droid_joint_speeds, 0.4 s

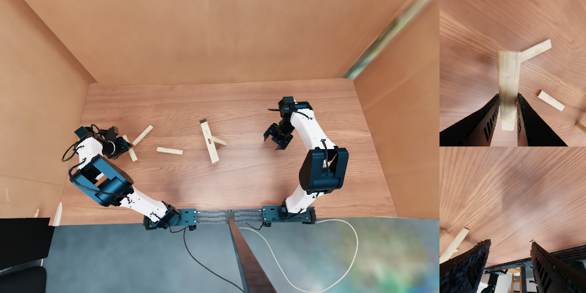R joints 1 107 83 -74 -12 40, 311 -208 120, -16 21 -97, -66 -75 -5, 57. L joints 44 117 84 -49 20 18, 334 489 81, 33 -15 -93, 37 -89 27, 23. Camera 28 25 917, 33 1 -94, -3 -100 -2

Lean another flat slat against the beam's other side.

[-0.30, -0.01, -0.02, -0.09, 0.14, -0.65, 0.34, -0.05, -0.13, -0.20, 0.11, 0.20, 0.23, 1.00]
